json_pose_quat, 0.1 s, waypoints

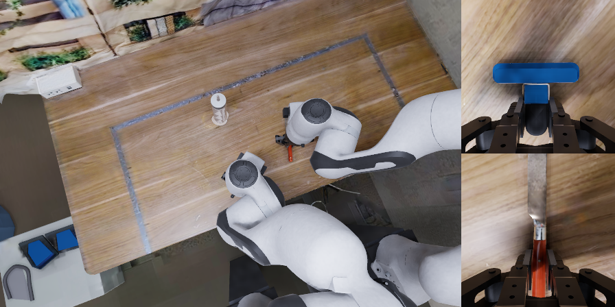R 480 -75 21, -1 0 -100, -33 -94 0, 13. L 402 151 24, 0 0 -100, -79 -62 0, 20. Camera 323 212 1027, 20 -7 -98, -36 -93 0
{"right": {"position": [0.480, -0.075, 0.021], "rotation": [0.000, 0.986, -0.167, -0.003], "gripper": 0.013}, "left": {"position": [0.402, 0.151, 0.024], "rotation": [0.001, 0.900, -0.437, 0.000], "gripper": 0.020}}

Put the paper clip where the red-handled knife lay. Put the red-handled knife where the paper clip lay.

{"right": {"position": [0.481, -0.073, 0.039], "rotation": [-0.001, 0.985, -0.173, 0.001], "gripper": 0.000}, "left": {"position": [0.402, 0.151, 0.042], "rotation": [0.003, 0.899, -0.438, -0.002], "gripper": 0.000}}
